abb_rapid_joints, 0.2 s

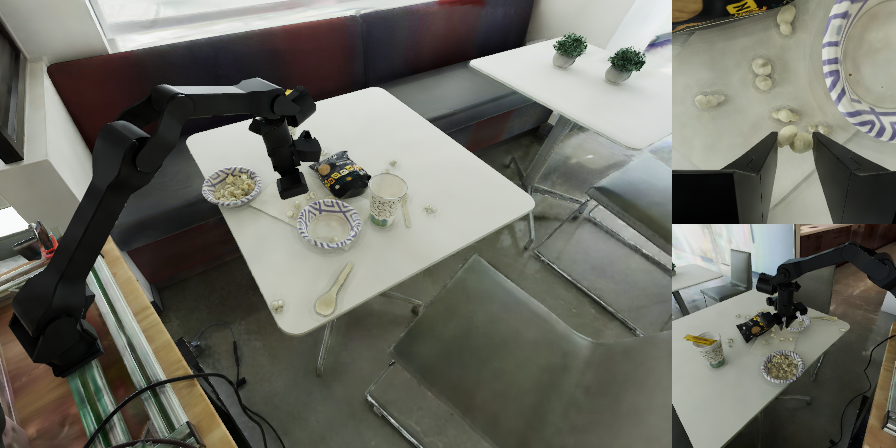R joints 11 141 121 -61 5 36, 505 81 74, 17 -6 -98, -43 -90 -1, 22. Camera 173 -423 622, 46 48 -75, 75 -66 3
MoveAbsJ [10.8,141.1,121.0,-61.4,5.3,36.1], vmax, fine, tool0;
g_MoveTo 22.2;

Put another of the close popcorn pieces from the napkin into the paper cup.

MoveAbsJ [6.7,135.4,114.5,-49.8,8.0,25.9], vmax, fine, tool0;
g_MoveTo 21.5;
